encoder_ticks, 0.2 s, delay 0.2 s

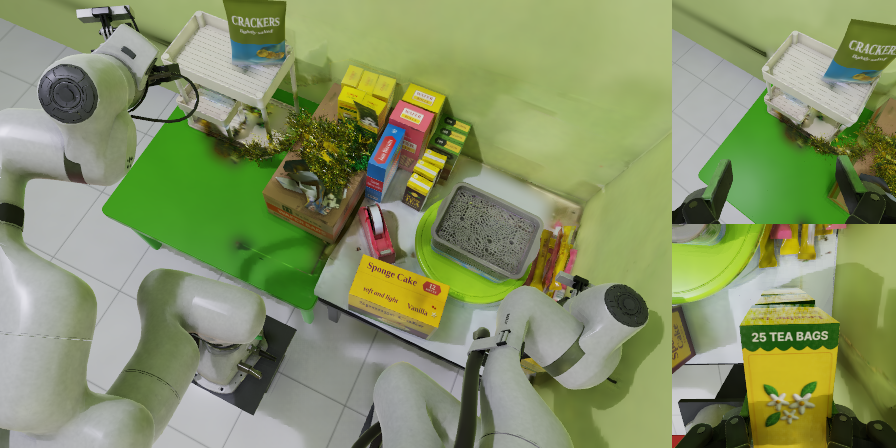R joints -14 -44 -18 -165 -15 122 -19, 261 -413 214, 1 -1 -100, 1 -100 1, 55. L joints 10 -62 19 -144 29 127 -16, 317 509 543, 58 40 -71, 57 -82 1, 91. Camera -68 -78 1239, 35 17 -92, 43 -90 0
1884,1549,1840,170,1879,3441,1835,55,2162,1346,2261,410,2378,3497,1867,91

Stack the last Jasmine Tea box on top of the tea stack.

1887,1545,1845,181,1883,3418,1837,55,2162,1346,2261,410,2378,3497,1867,91
